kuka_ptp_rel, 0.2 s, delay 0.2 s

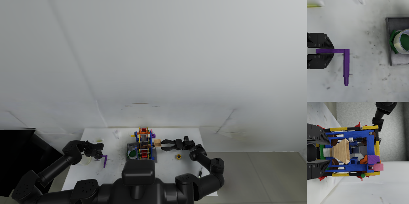R joints -37 -65 75 -81 -74 -37 75, 381 -167 141, -4 100 -1, 100 4 -5, 39. L joints -72 98 -83 -129 12 27 -64, 321 360 87, 8 -19 -98, -100 2 -9, 11. Camera -91 -56 1232, 67 -3 -74, -2 -100 2

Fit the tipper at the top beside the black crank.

R: PTP_REL {A1 -5.67, A2 -9.37, A3 -1.60, A4 -12.21, A5 -2.49, A6 15.26, A7 -5.17}
R: GRIP(39.7)
L: PTP_REL {A1 -1.23, A2 1.94, A3 1.56, A4 -4.07, A5 -2.77, A6 -3.51, A7 0.57}
L: GRIP(0.0)
